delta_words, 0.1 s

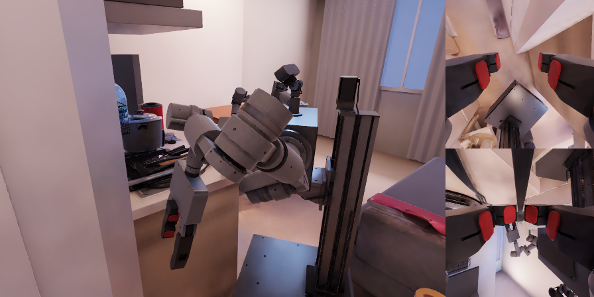R 38 509 1275, -10 45 -89, 99 0 -11, 2. L -165 603 708, -27 96 7, -35 -17 92, 106. Base. Head -13 40. Camera 753, 0 34 94, 100 0 0

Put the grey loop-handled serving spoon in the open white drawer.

R right 3 up 1 away 23 tipaway 2 ccw 1 close 2 B500500500 E500500
